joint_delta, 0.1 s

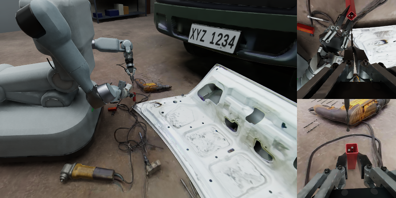R joints -37 89 -73 64 45 0 26, 272 296 61, 43 69 -58, 85 -53 0, 19. L joints 87 -55 -49 -97 -166 7 -83, 267 303 182, 12 -60 -79, 99 17 3, 4. Camera 338 -831 829, 4 81 -58, 100 -5 0

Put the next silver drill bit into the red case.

R500500500500500500500481 L479476493520499488479496
